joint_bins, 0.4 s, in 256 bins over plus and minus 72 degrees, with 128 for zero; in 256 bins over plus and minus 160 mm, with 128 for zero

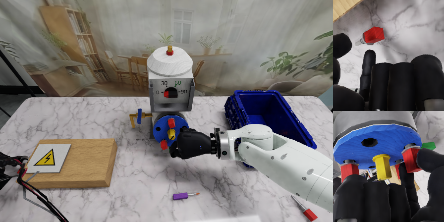R joints -50 -49 25 -75 -116 -11 -50, 474 -56 113, 39 27 -88, -7 -94 -32, 14, tips -9 -145 193, -1 -159 185, -30 -138 95, -13 -136 83, 2 -128 80. L joints 90 -33 -71 -84 -19 53 14, 436 526 51, 50 -41 -77, 7 90 -44, 28, tips -34 149 186, -23 175 182, -29 139 86, -18 136 76, 1 130 70. Camera 166 -11 624, 68 0 -73, 0 -100 0

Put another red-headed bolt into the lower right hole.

128 128 128 128 128 128 128 0 128 128 128 128 128 128 128 128 128 128 128 128 128 128 128 128 128 128 128 128 128 128 84 128 128 128 128 128 128 128 128 128 128 128 128 128 128 128
